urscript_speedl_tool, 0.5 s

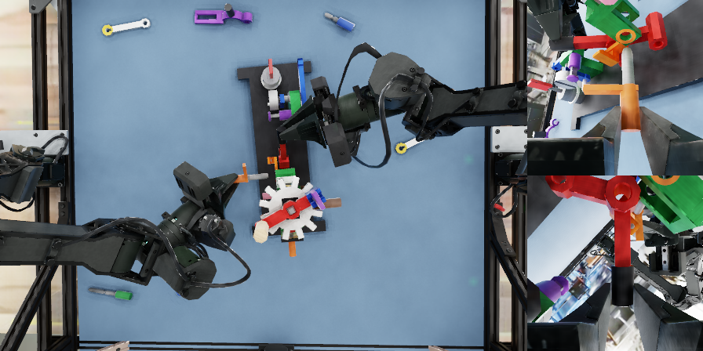R 22 581 65, -94 19 -28, 6 -73 -69, 16. L -78 617 -24, 63 50 59, 6 73 -68, 14. Camera 697, -3 100 -2, 100 3 0

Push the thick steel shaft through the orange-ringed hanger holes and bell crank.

speedl(in_tool([0.003, 0.006, 0.000, 0.00, 0.00, 0.00]), a=5) # right
rq_move(255) # right
speedl(in_tool([0.000, 0.000, 0.000, 0.00, 0.00, 0.00]), a=5) # left
rq_move(255) # left
